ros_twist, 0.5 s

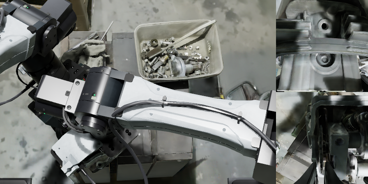R 108 50 116, -1 -1 -100, 74 67 -1, 12. L 157 104 97, -44 -43 -79, 71 -71 0, 85. Camera -61 38 941, 29 -6 -95, -1 -100 5

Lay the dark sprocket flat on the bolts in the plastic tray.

right_twist: {linear: {x: 0.001, y: -0.001, z: -0.019}, angular: {x: 0.00, y: 0.00, z: 0.00}}
right_gripper: {position: 0.012}
left_twist: {linear: {x: 0.000, y: 0.000, z: 0.000}, angular: {x: 0.00, y: 0.00, z: 0.00}}
left_gripper: {position: 0.077}
